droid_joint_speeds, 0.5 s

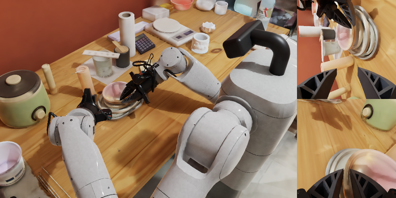R joints 103 84 -109 -112 -39 39 71, 448 45 71, 45 67 -59, 89 -35 28, 11. L joints 91 -28 -94 -117 18 -27 -45, 447 187 150, 56 -67 -50, -32 38 -87, 44. Camera -131 570 810, 47 -55 -69, -75 -66 1

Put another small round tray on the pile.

[-0.01, 0.00, 0.00, 0.02, 0.00, -0.02, -0.02, 1.00, 0.00, 0.00, 0.00, 0.00, 0.00, 0.00, 0.00, 0.51]
